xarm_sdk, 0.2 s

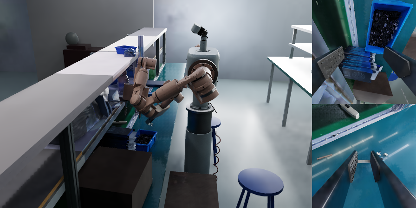R 353 -87 53, 57 -31 -76, -49 -87 -1, 26. L 407 186 212, 14 15 -98, -99 4 -13, 82. Camera 41 1769 873, 13 -93 -34, -99 -14 0
right.set_servo_cartesian([353.1, -86.9, 53.2, -179.1, -40.2, -30.2])
right.set_gripper_position(265)
left.set_servo_cartesian([407.4, 185.7, 212.1, -172.3, 9.0, -90.9])
left.set_gripper_position(850)

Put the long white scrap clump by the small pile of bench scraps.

right.set_servo_cartesian([362.9, -108.0, 34.8, -179.0, -40.2, -23.5])
right.set_gripper_position(241)
left.set_servo_cartesian([407.4, 185.5, 212.1, -172.3, 9.0, -90.9])
